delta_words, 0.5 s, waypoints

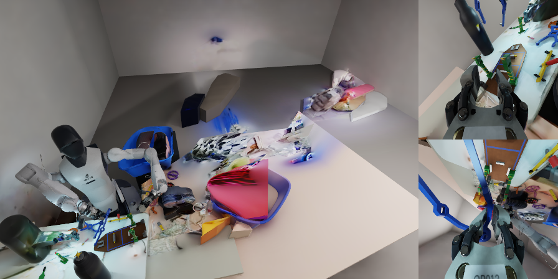R -739 1342 806, 61 79 1, -33 25 91, 10. L -543 1426 927, -56 4 -83, -73 43 52, 34. Camera 1658, 0 62 78, 100 0 0

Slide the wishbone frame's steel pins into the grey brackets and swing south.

R right 124 down 3 away 81 tipaway 12 ccw 19 tipright 15 close 10 L right 26 up 20 near 11 cw 9 tipright 6 open 1
